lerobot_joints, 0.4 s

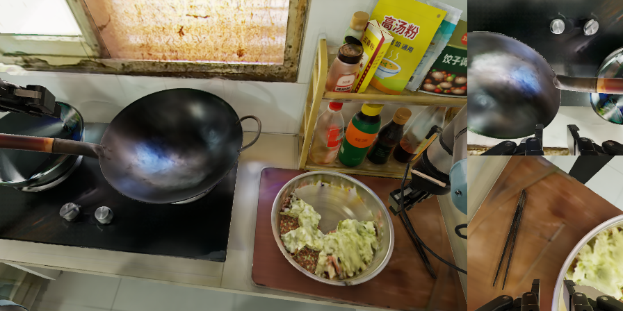R joints 69 -99 124 -111 -88 -50, 400 -303 162, -5 6 -100, -49 87 8, 29. L joints 73 -127 112 -104 -82 -17, 373 371 438, 50 0 -87, -3 100 -1, 29. Camera 86 -6 762, 56 12 -82, 14 -99 -6
{"right_j1.pos": 69.1, "right_j2.pos": -99.0, "right_j3.pos": 123.6, "right_j4.pos": -111.1, "right_j5.pos": -87.7, "right_j6.pos": -50.3, "right_grip.pos": 34, "left_j1.pos": 73.1, "left_j2.pos": -126.7, "left_j3.pos": 111.9, "left_j4.pos": -103.7, "left_j5.pos": -81.7, "left_j6.pos": -16.5, "left_grip.pos": 33}

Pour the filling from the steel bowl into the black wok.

{"right_j1.pos": 71.0, "right_j2.pos": -94.2, "right_j3.pos": 118.2, "right_j4.pos": -106.5, "right_j5.pos": -84.2, "right_j6.pos": -55.7, "right_grip.pos": 34, "left_j1.pos": 73.1, "left_j2.pos": -126.7, "left_j3.pos": 111.9, "left_j4.pos": -103.7, "left_j5.pos": -81.7, "left_j6.pos": -16.5, "left_grip.pos": 34}
